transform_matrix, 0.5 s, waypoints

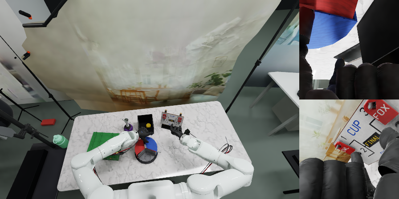R 512 -261 201, 82 -32 -48, -37 -93 -2, 48, tips -6 -108 204, -4 -169 203, -9 -122 125, 3 -126 100, 12 -120 79. L 451 -8 145, -23 -36 -90, 85 -52 -1, 62, tips -41 102 222, -32 175 205, -22 124 120, -8 125 110, 5 126 101. Camera -46 -7 1296, 62 -4 -78, -10 -99 -3
right matrix: 0.434 -0.373 0.820 0.512 -0.197 -0.928 -0.317 -0.261 0.879 -0.024 -0.476 0.201; gripper: 0.048; thumb: -0.006 -0.108 0.204; index: -0.004 -0.169 0.203; middle: -0.009 -0.122 0.125; ring: 0.003 -0.126 0.100; little: 0.012 -0.120 0.079
left matrix: 0.469 0.853 -0.228 0.451 0.772 -0.521 -0.363 -0.008 -0.428 -0.006 -0.904 0.145; gripper: 0.062; thumb: -0.041 0.102 0.222; index: -0.032 0.175 0.205; middle: -0.022 0.124 0.120; ring: -0.008 0.125 0.110; little: 0.005 0.126 0.101

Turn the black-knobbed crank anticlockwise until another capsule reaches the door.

right matrix: 0.607 -0.307 0.733 0.460 -0.229 -0.951 -0.209 -0.197 0.761 -0.041 -0.647 0.186; gripper: 0.065; thumb: -0.013 -0.101 0.206; index: -0.010 -0.177 0.205
left matrix: 0.463 0.858 -0.224 0.452 0.778 -0.514 -0.361 0.030 -0.424 -0.007 -0.905 0.145; gripper: 0.065; thumb: -0.040 0.102 0.222
